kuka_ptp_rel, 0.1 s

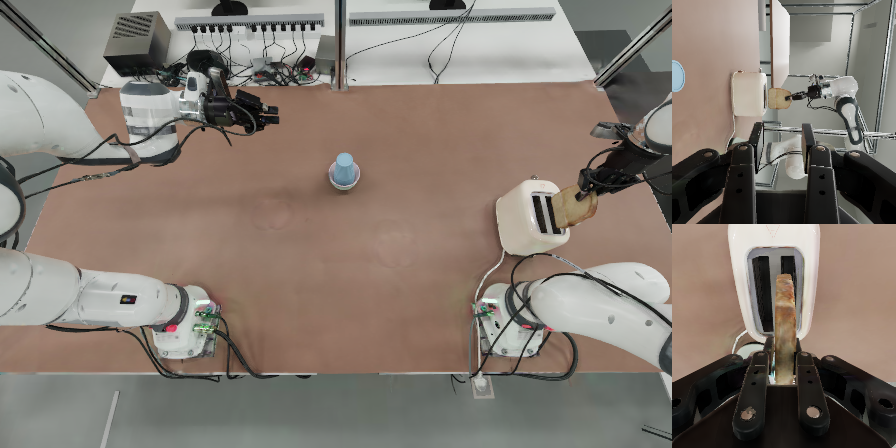R joints 12 -40 -31 -148 -19 96 3, 264 -654 285, -26 3 -96, -10 -100 0, 18. L joints -6 0 -5 -133 -92 103 43, 477 192 369, 1 -99 -12, 1 -12 99, 29. Camera -52 19 932, 35 1 -94, 0 -100 -1

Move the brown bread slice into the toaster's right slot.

R: PTP_REL {A1 -0.05, A2 0.11, A3 -0.12, A4 -0.37, A5 -0.10, A6 0.48, A7 0.01}
R: GRIP(17.4)
L: GRIP(29.8)
